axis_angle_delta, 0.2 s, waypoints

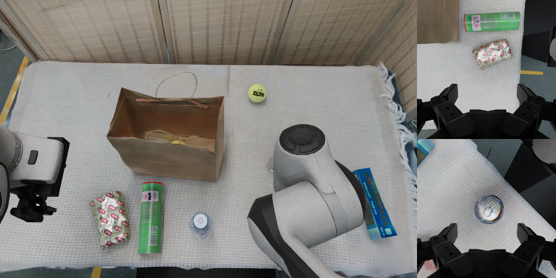R 320 -223 181, -20 -19 -96, -71 70 1, 85. L 340 296 335, 0 0 -100, -100 0 0, 85. Camera 209 -13 906, 39 0 -92, 1 -100 1

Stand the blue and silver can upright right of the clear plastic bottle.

right position: -0.3 0.2 0.6; rotation: 0.64 -0.61 -0.47 0.4; gripper: 8.5
left position: 0.0 0.0 -0.1; rotation: -0.33 0.60 0.73 0.4
